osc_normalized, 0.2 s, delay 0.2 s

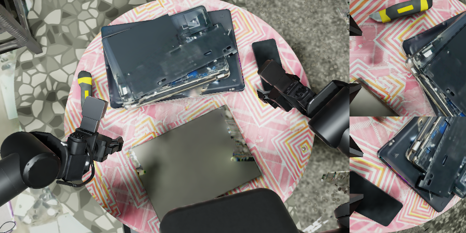R 378 -268 95, 50 16 -85, 61 -77 21, 53. L 317 197 114, 29 -23 -93, -50 -86 6, 67. Camera 148 45 1139, 18 -4 -98, -19 -98 0

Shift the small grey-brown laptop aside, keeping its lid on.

[-0.166, 0.088, -0.023, -0.100, 0.025, 0.330, 0.60, -0.291, -0.111, 0.000, 0.015, 0.120, -0.192, -0.41]
